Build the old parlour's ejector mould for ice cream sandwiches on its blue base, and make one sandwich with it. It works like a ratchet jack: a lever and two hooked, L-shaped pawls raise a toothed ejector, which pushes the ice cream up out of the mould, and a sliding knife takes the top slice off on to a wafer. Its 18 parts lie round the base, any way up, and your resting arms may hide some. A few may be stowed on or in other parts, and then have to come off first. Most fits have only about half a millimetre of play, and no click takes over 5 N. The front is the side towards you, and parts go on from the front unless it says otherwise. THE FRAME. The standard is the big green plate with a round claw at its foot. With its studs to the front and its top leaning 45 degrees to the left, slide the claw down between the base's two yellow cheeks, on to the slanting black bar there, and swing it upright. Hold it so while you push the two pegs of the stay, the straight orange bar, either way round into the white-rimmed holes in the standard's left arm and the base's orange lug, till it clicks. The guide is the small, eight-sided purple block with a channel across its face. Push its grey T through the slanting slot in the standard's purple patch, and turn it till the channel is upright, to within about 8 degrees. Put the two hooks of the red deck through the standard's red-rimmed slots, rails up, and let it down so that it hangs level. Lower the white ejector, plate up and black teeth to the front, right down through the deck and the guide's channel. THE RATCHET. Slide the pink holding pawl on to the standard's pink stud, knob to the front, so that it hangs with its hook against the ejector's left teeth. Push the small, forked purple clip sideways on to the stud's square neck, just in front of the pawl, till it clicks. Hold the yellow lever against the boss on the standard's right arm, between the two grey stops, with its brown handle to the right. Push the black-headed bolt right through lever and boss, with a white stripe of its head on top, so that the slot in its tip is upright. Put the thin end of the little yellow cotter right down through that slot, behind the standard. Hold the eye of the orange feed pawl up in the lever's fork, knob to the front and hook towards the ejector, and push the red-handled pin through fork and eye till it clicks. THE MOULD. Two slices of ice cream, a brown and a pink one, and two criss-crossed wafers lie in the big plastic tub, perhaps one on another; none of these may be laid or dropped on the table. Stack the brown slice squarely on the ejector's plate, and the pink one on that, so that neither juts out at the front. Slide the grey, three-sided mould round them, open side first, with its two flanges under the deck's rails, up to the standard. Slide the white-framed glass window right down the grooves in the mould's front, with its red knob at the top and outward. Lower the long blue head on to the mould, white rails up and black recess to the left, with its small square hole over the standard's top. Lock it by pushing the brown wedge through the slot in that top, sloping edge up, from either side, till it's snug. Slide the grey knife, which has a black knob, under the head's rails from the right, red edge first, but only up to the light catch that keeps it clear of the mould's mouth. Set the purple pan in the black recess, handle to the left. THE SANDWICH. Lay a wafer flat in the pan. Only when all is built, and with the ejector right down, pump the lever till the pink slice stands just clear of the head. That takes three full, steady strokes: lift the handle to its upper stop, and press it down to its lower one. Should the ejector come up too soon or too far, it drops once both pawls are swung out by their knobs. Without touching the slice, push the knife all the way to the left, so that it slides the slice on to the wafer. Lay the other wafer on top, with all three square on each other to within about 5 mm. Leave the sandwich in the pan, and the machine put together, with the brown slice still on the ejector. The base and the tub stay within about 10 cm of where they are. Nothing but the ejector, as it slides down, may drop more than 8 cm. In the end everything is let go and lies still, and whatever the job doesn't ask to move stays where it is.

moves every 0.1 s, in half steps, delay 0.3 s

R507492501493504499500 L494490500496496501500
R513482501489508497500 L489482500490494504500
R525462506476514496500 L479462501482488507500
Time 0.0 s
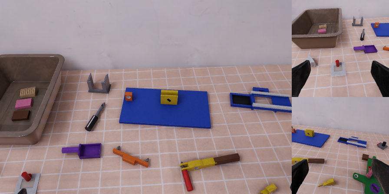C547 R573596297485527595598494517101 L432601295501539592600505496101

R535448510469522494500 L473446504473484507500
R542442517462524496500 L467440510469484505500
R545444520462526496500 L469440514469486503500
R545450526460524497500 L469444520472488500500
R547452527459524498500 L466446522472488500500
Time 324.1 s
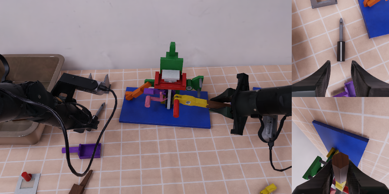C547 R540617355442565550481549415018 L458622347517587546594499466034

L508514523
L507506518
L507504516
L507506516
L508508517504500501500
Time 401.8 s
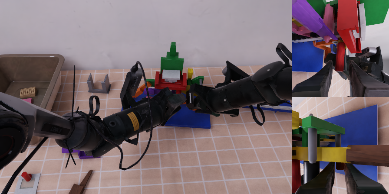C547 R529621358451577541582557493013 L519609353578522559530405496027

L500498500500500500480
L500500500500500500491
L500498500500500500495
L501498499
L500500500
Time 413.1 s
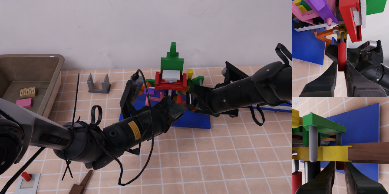C547 R529622358450577540582557493013 L519610348577523560531405497013

L499496504
L500496503
L500496503
L500496503
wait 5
R500498500
R500494500
R500492500
R500490500 L499498499
R500488503
R500488503
R499488501
R499488501
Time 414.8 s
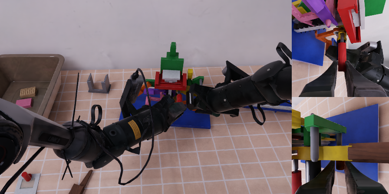C547 R529621358451577541582557493013 L519610348576523560531405497013

R499486501
R499486501
R499490501
R499494501
R499496501
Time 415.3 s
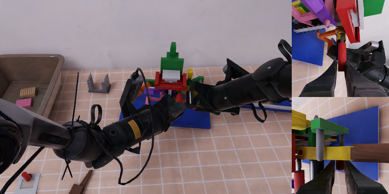C547 R529619358451577541582557493013 L519609348576523560531405497013

R499496501
R499496501
R499496501
hold
hold
hold
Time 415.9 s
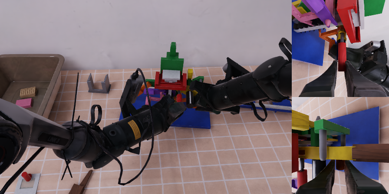C547 R529619358451577541582557493013 L519610348576523560531405497013

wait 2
L500498503501500499490
L500500506
L500500506
L501500507
L501500510
L501500510
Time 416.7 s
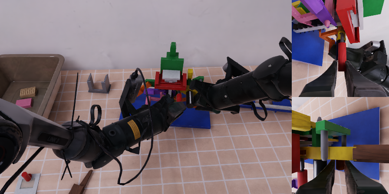C547 R529618358450577541582557492013 L519609348576523560531405497013

L501500513
L501500513500502500490
L503500514
L501500516
L503500517
L503498517
L501498518500502500490
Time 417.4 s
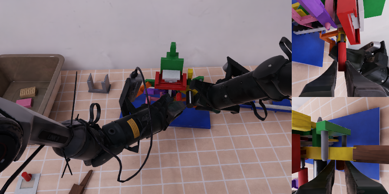C547 R529618358450577541582557492013 L519609349577523560531405496013

L500498517
L500498517
L500500517
L501500516
L501500513
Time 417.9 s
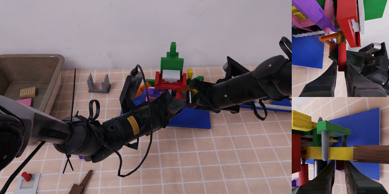C547 R529618358450577541582557492013 L519609350578523559531405496013

L500500511
L500500508
L500500508
L500500508
L500500506
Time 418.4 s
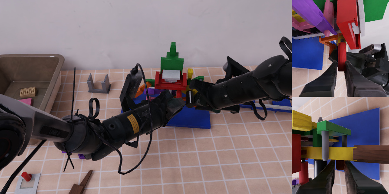C547 R529618358450577541582557492013 L519609351578522559531405496013

hold
hold
hold
hold
R501502499500500500514
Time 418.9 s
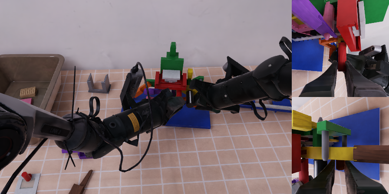C547 R529618358450577541582557492013 L519609352578523559531405496013

R501502499500500500506
R503502500 L499500501
R504502499 L500500503
L499498504
L499498504
L497498506
L497498506
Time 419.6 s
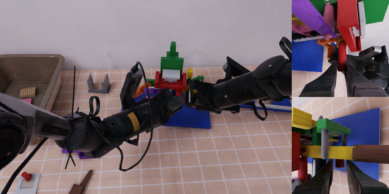C547 R529618358450577541582556494019 L519609353578523559531405496013

L496498507500500497490
L496498507
L496498507
L497498506
L496498504
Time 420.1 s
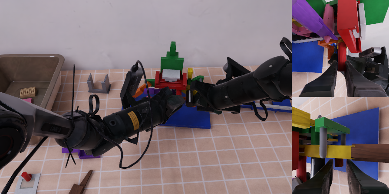C547 R529619358451577541582556493019 L519609353578523558531405496013

L496498504
L496498504
L497498503
L497498503
L497498503
L497498503
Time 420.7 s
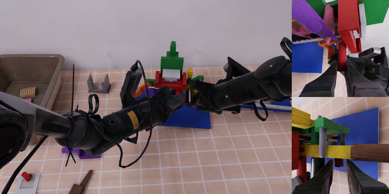C547 R529618358450577541582557493019 L519609354578522558530405496013

L497498503
L501500499
L504502496500502500490
L504500496500502500514
L504500496500502500507
L504502496
L511504489
L514506486
L514506483
L513506485
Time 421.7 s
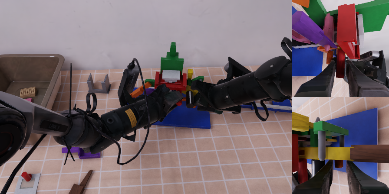C547 R530618358451577541582557493019 L518609355578521559529404496019

R504490493 L510506487
R510480487 L507506490
R523462480 L496502487
R530454476 L486500483
R531456475 L482498482
R521472482 L487494487
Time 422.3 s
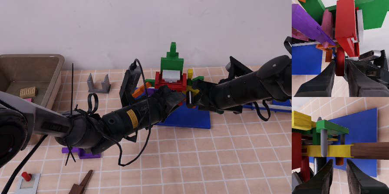C547 R530616357450576541582557493019 L519609354578521559529404496019

R513488490 L480488489
R504498496 L473488487
R503502497 L472488486
L473488487
L477490489
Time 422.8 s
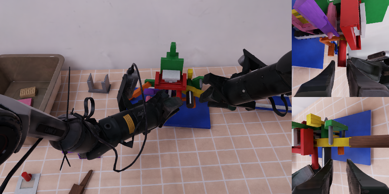C547 R534610353450576541581558493019 L517609351579522557529404497019

L477490491
L479490490
L479490490
L482490493
L486492497
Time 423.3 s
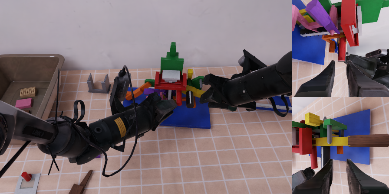C547 R535610353450576541582557493019 L513608348579522557529404497019

L492494500
L493494501
L493494501
L493494501
L494496500
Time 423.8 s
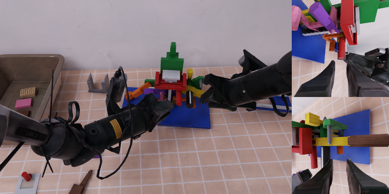C547 R535610353450576541582557493019 L512608347579522557529404497019

L497498500
hold
hold
hold
R499488501503496500540 L499482501504500499540
R496476501506492500540 L500464503509498497540
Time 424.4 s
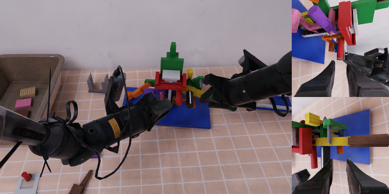C547 R535610353450576541582557493019 L511607347579522558529404496019

R494452506514484497540 L490440513516496499527
R491432511523476494540 L481426521521492502507
R494410514531468492535 L464430532523486506500
R496398513535464490519 L456440541523480511500
R500376506544458485505 L446450548521476516500
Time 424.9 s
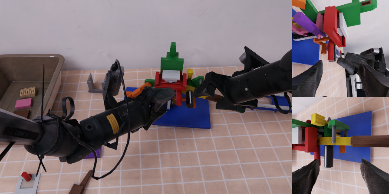C547 R534606353448575541582557498073 L510600348579517559528405490060

R501358499550452479500 L442454549521474519500
R501396499537466483500 L423466559520470526500
R500444500521482490500 L409478567517466531500
R499484501507494496500 L384498576511460542500
R497496503 L365510580508456551500
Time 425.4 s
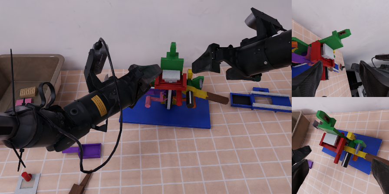C547 R534584354443569545582546534100 L501588355570513571539411478060

R499496504 L347520573502454557500
R499496504 L337526563497456559500
R497496503 L331528546490460561500
R497496503 L330530533484462561500
R497498503 L332532515476468558500
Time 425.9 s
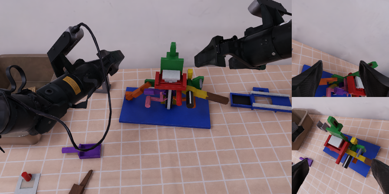C547 R534580354443568546581542540100 L475589369542525587571431485060

L330536502471472556500
L346542486464480549500
L362548474459486544500
L393554468459492532500
L414556467459496524500
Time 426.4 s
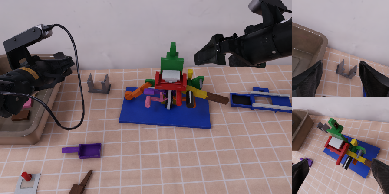C547 R534579354442567546581541541100 L439596373506547588594468511060

L434558467463502517500
L444564466462504512500
L449570460460508508500
L455570457459510504500
L461570452459514498500
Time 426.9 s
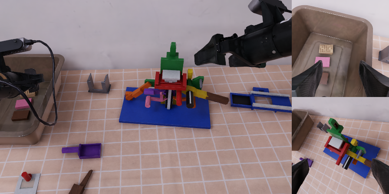C547 R534579354442567546581541541100 L418605366490568573598494519060

L466568449459516496500
L482548465472512494500
L497528483484506493500
L506512497494502494500
L506506503497500494500
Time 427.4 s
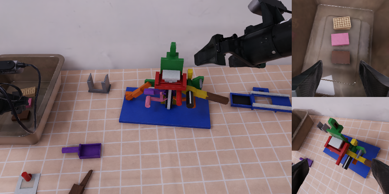C547 R534579354442568546581541541100 L408618356492584553599502510060

L506504503497498494500
L504504501496498496500
L504506501
L503504500
hold
